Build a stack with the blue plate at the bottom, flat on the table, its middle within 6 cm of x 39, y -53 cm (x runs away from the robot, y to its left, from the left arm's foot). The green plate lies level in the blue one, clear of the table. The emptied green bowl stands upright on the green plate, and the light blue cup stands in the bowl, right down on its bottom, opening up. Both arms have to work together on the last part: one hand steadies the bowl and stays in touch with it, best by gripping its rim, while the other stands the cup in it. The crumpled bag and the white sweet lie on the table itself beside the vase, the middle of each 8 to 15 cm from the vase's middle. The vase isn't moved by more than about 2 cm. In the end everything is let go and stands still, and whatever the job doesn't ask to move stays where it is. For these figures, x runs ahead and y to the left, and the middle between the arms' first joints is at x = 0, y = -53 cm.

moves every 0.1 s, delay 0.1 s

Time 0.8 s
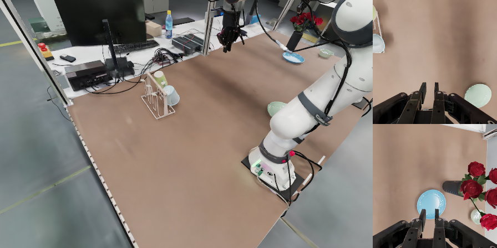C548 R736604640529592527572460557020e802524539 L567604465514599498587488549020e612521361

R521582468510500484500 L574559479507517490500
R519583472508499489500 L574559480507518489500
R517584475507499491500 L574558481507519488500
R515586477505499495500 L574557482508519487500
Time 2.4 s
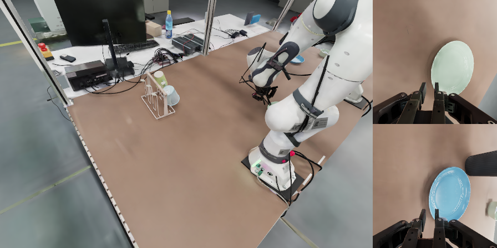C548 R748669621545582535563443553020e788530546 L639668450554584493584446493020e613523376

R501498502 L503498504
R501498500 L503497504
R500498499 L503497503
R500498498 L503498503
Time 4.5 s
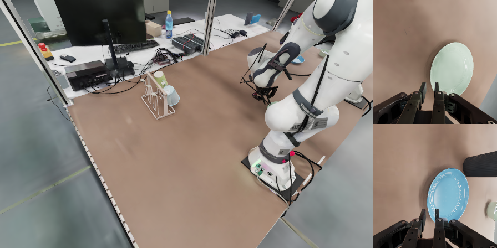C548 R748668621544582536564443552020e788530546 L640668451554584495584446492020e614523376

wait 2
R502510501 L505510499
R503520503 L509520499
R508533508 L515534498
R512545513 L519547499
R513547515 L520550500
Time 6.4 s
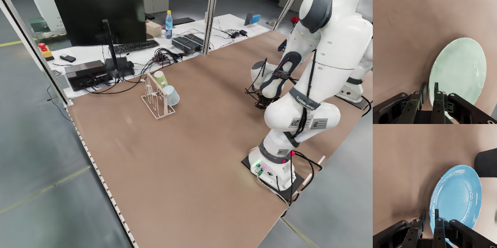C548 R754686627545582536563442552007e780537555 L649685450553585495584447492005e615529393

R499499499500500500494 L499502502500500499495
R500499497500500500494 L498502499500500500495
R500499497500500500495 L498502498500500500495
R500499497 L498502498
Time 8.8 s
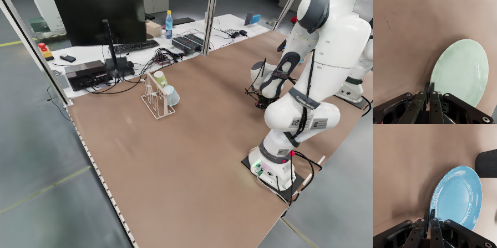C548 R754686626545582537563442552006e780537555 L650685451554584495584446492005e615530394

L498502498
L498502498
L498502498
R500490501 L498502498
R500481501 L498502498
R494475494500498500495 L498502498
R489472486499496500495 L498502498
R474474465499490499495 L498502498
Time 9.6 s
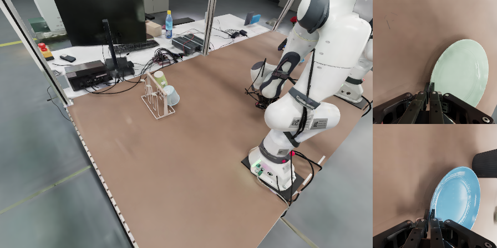C548 R753682626543582538563442552006e782535552 L650685451554584495584446492005e615530394

R462476448498485499495 L498502498
R451479434498479498495 L498502498
R445482427499475497495 L498502498
R444484426499472497495 L498502498
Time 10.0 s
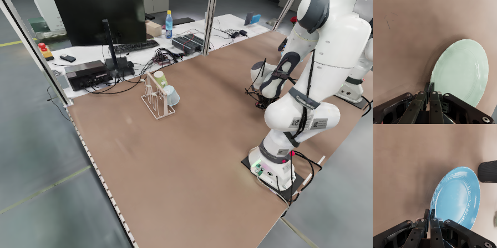C548 R739677608536583544554444562006e784531545 L650685451554584495584446492005e615530394

R445486427500471497495 L498502498
R446488430501469498495 L498502498
R446489432501467498495 L498502498
R445490433502465498495 L498502498
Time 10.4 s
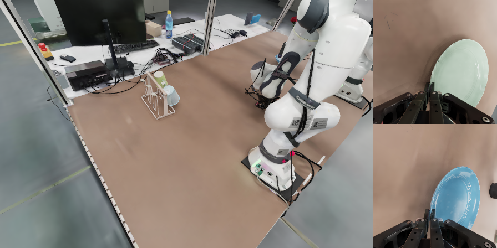C548 R722675583522583551534444575006e784529536 L650685451554584495584446492005e615530394

R444491432502463498495 L498502498
R443493430501462498495 L498502498
R442494428501462498495 L498502498
R441496428501463498495 L498502498
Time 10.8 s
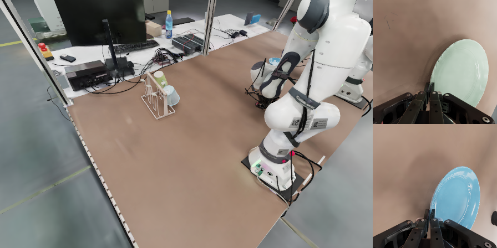C548 R708674560503582556506443582006e783529530 L650685451554584495584446492005e615530394

R439498427501463498495 L498502498
R436501425501464499495 L498502498
R435506423501465498495 L498502498
R434511421501467498495 L498502498
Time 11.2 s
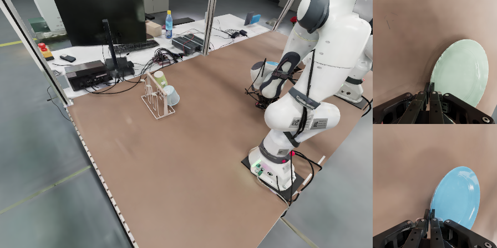C548 R694672537483582555479443579005e780530525 L650685451554584495584446492005e615530394

R433515419501469497495 L498502498
R434518420501471498495 L498502498
R435520422501474498495 L498502498
R443523435501479498495 L498502498
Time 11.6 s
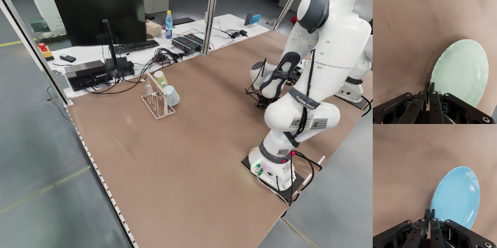C548 R680674513468582548458443570005e773534521 L650685451554584495584446492005e615530394

R450524447501483498495 L498502498
R462526468502488498495 L498502498
R471527483502492498495 L498502498
R478527493503495498495 L498502498
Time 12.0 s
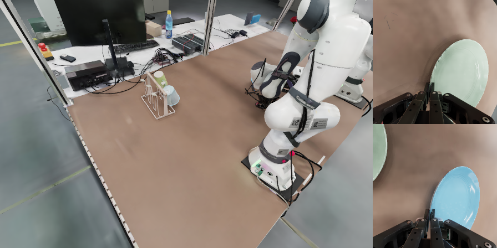C548 R672679500464583543449444565005e765540519 L650685451554584495584446492005e615530394

R482525497503496499495 L498502498
R483519499503497500495 L498502498
R483513499502498500495 L498502498
R483508499 L498502498
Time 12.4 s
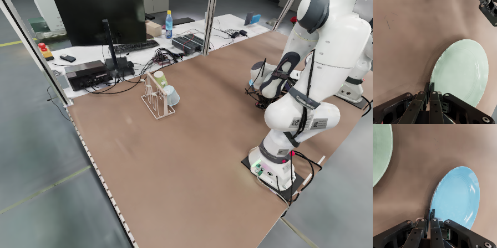C548 R671684500464583543447444564005e762543519 L650685451554584495584446492005e615530394

R483506499 L498502498
R484506499502498501514 L498502498
R484506500502498501511 L498502498
R485506500502498501511 L498502498
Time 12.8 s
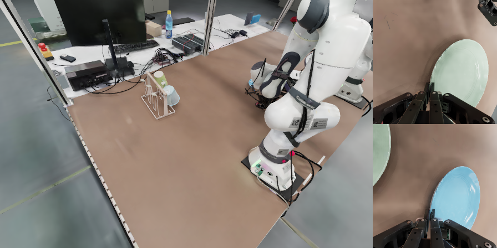C548 R671683500464583543447444564014e761543519 L650685451554584495584446492005e615530394

R485506499 L498502498
R485506499 L498502498
R485506499 L498502498
R485506499 L498502498
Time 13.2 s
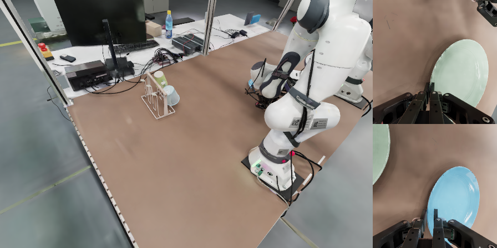C548 R670683500464583543447443563016e761543519 L650685451554584495584446492005e615530394

R487507498 L498502498
R491507498 L498502498
R495505498 L498502498
R498502499 L498502498
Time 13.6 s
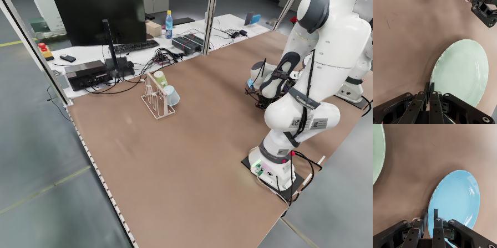C548 R667685500463582544447443562016e759545518 L650685451554584495584446492005e615530394

L498502498
R501497501 L498502498
R502497502 L498502498
R502497502 L498502498
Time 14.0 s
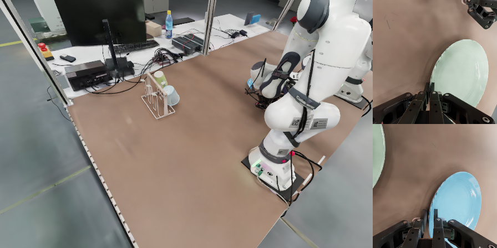C548 R666685499463582544447442562016e758546518 L650685451554584495584446492005e615530394

R502497502 L498502498
R502497501 L498502498
R502497501 L498502498
R502497501 L498502498
R502497501 L498502498
R502497501 L498502498
R502497501 L498502498
R502497501 L498502498
R503498501 L498502498
R503499501 L498502498
R504500501 L498502498
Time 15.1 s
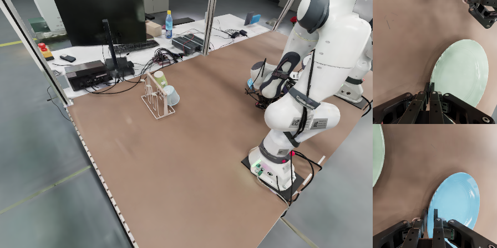C548 R666685499462582544447442562016e759546518 L650685451554584495584446492005e615530394

R503501501 L498502498
R502501501 L498502498
L498502498
L498502498
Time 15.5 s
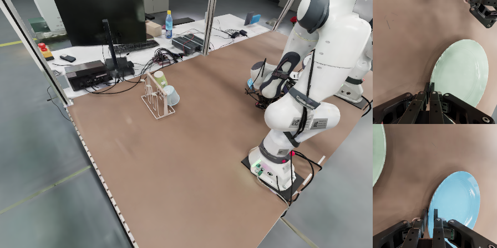C548 R667685500462582544446442562016e759545518 L650685451554584495584446492005e615530394

L498502498
L498502498
L498502498
L498502498
L498502498
R504491494 L498502498
R509482489 L498502498
R513476487499501499516 L498502498
R517472487499501499516 L498502498
R526478502498505497516 L498493498
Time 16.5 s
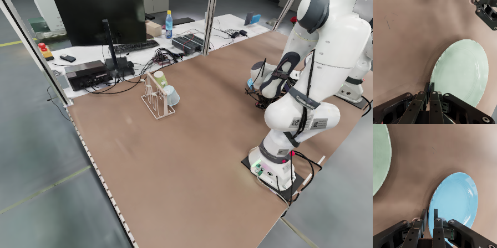C548 R668680497462582543447443562028e762542518 L650685451554584495584446492005e615530394

R535485517496509495505 L498485498
R550493539492515491500 L497476504499498500496
R560497553488520488500 L496468510499495500496
R567499562484524487500 L493460530499488500496
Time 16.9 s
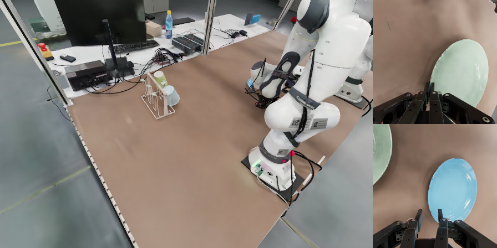C548 R680677505474587543452450572032e770536521 L649684452554584496584446493005e615529393

R570498565482527488500 L491455546499482500496
R570498564482529489500 L489454561499475500496
R570498562482531490500 L486457571499471499496
R568499560483532491500 L483464576499469500496
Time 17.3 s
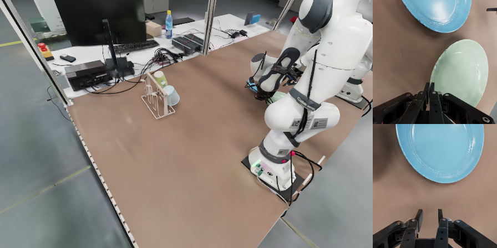C548 R702678526499595530472471591032e781530527 L647675470553584508583446511005e614528392

R566500560483533491500 L482470578499468500496
R563500561484534493500 L482483571498472499496
R562501562485535494500 L483495565498476499496
R562501563487536495500 L485505549498483499496
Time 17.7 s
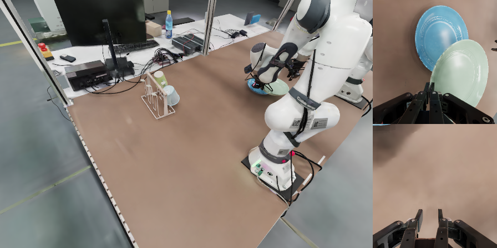C548 R723679546517598510505489599032e790526531 L642668491548584524577446534005e613530395

R562500562488536495500 L488509537498489499496
R562499561489536496500 L493506522498493499496
R561498561491537496500 L496499513499495499496
R561496560493536498500 L498493507499496499496
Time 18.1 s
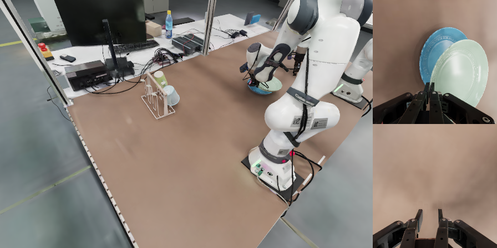C548 R743681567523597491543498590032e796525536 L639673500547585526574447540005e612534402

R561496560495536499500 L499489504499497499496
R561495559497536500500 L499488502
R562494559499535501500 L499488502
R562492559501535502500 L499489500
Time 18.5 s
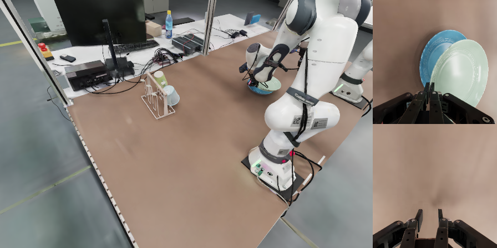C548 R764681586520596480573499568032e801525541 L639673501546584527573446542005e612535403

R562491559503534503500 L500490498
R562489560506533503500 L502492496
R561488563508532503500 L502494495
R561487565510531503500 L502498494
